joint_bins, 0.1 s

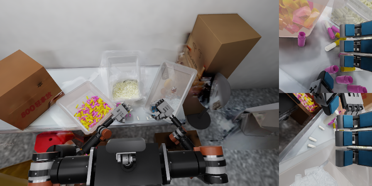R joints 106 -89 58 80 -27 11 -128, 439 -185 180, 3 45 -89, -99 -10 -8, 3, tips -98 -73 131, -85 -89 119, -55 -96 104, -29 -110 99. L joints -105 -96 -48 75 139 5 63, 505 76 36, 33 27 -90, 92 -32 24, 26, tips -100 68 134, -93 106 130, -66 120 127, -38 132 120. Camera -103 -37 1370, 53 -4 -84, -5 -100 1

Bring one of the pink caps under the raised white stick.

128 128 128 128 128 128 128 3 128 128 128 128 128 128 128 128 128 128 128 128 126 128 130 125 126 126 128 49 128 128 128 128 128 128 128 128 128 128 128 128
